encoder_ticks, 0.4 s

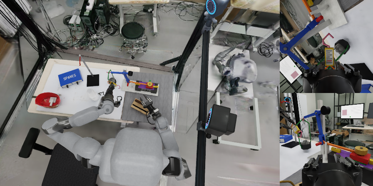R joints -74 66 12 115 14 -15 -13, 477 -20 148, 77 60 -21, 61 -79 0, 34. L joints 20 -29 32 -126 67 41 65, 537 247 207, 84 14 -53, -52 50 -69, 26. Camera 62 -32 1294, 36 2 -93, 10 -99 1
1207,2801,2185,3354,2212,1875,1904,34,2273,1719,2414,609,2811,2518,2788,26

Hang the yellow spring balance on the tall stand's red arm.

1207,2801,2185,3354,2212,1875,1904,34,2573,1665,2256,631,3218,2521,2636,0
